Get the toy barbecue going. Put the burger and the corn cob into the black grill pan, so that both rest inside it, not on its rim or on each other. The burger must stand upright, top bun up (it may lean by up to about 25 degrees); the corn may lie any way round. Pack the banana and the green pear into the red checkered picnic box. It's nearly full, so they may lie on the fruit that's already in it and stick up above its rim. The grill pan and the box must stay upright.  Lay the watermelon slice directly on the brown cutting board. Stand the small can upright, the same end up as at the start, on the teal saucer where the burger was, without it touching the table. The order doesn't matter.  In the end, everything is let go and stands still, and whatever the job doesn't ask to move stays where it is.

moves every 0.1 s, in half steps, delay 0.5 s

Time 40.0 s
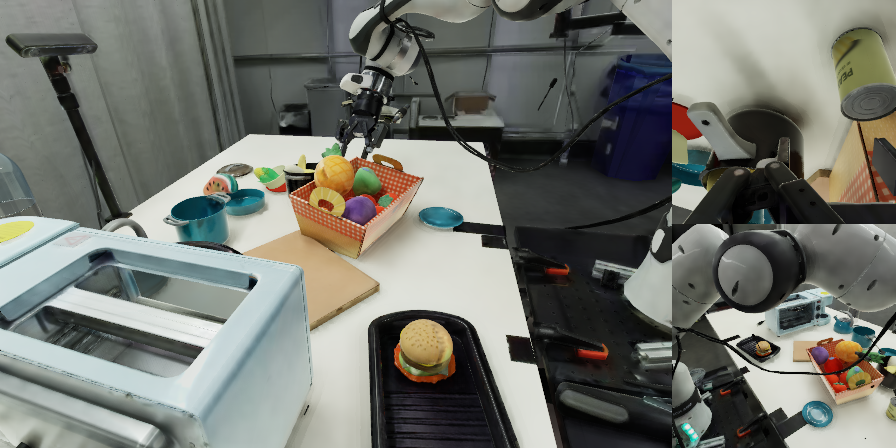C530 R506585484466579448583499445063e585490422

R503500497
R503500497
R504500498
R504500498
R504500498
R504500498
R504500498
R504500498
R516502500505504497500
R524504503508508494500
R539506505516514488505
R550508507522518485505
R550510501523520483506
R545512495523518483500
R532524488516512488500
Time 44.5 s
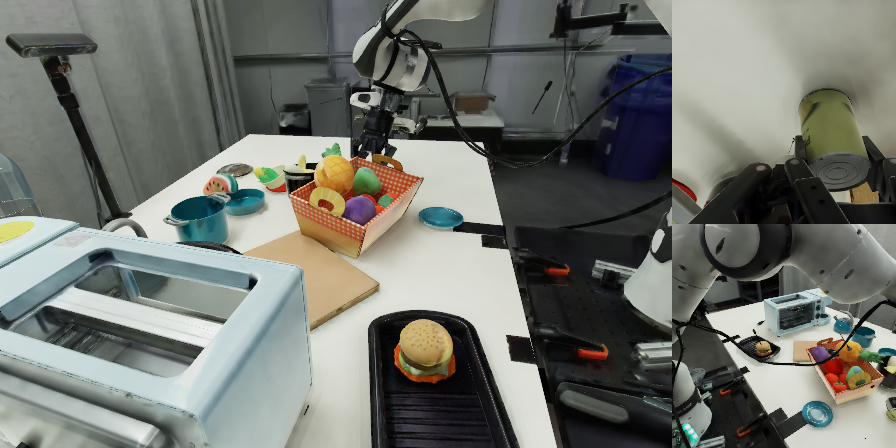C530 R514598484470589466574500433042e583479414

R503504497
R503504497
R503504497
R503504497
R511484497500502500490
R520462496500506500490
R543448488501510499490
R567436476501514499490
R568436469500514497490
R579442453499514499490
R589452442500514500490
R598460435500514500490
R582466441500512500490
R581464439500512500490
R584464438501512501490
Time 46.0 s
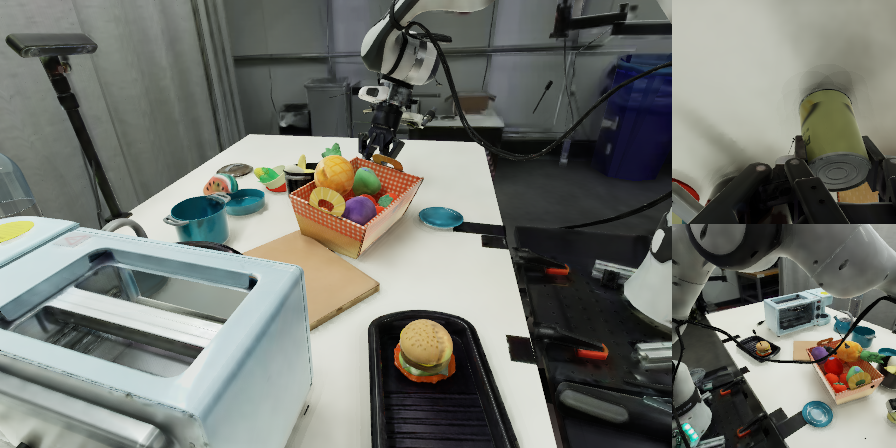C530 R520594484469589468572500430042e586475412

R594464434501512501490
R576466442500510503490
R577466435500510503490
R577466429500512503490
R582468420501514501490
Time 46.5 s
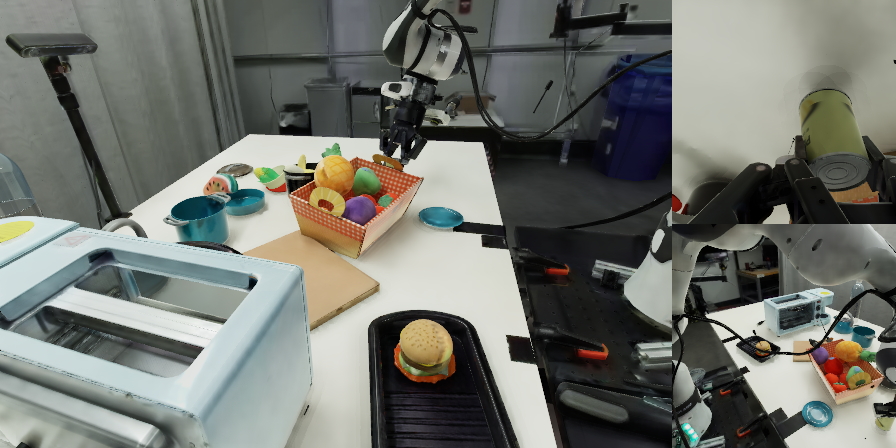C530 R534592479468590470566499425042e593465407

R565468430503510503490
R557468417502512504490
R551470406502514504490
R549474402502514504490
R533476390502516504490
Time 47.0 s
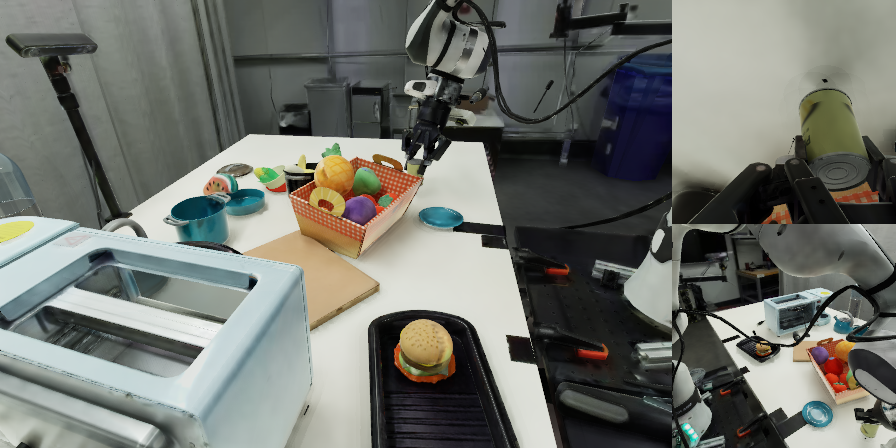C530 R547591472467590472562498421042e599458402

R516478380502516504490
R503478385500514503490
R496486387501512501490
R494490398501512501490
R494492414500512500490
